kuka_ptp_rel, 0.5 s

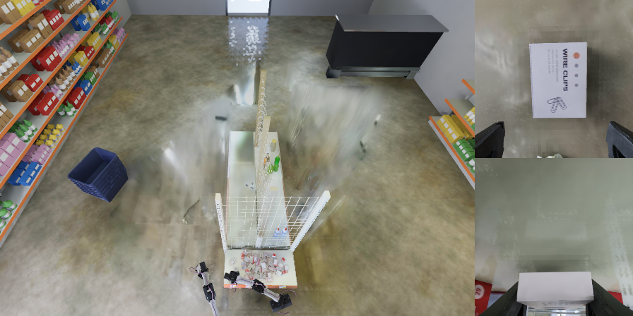R joints 50 147 124 -59 32 -107, 402 32 152, 48 -25 -84, 43 90 -2, 37. L joints 3 153 115 -39 -11 -36, 535 370 48, 21 21 -96, 65 -76 -2, 65. Camera -90 180 2831, 57 -20 -79, -33 -94 0

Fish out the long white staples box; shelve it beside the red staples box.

R: PTP_REL {A1 -0.02, A2 0.20, A3 -0.40, A4 0.64, A5 0.00, A6 -0.01}
R: GRIP(0.0)
L: PTP_REL {A1 0.00, A2 0.07, A3 -0.18, A4 0.07, A5 0.12, A6 0.02}
L: GRIP(66.4)
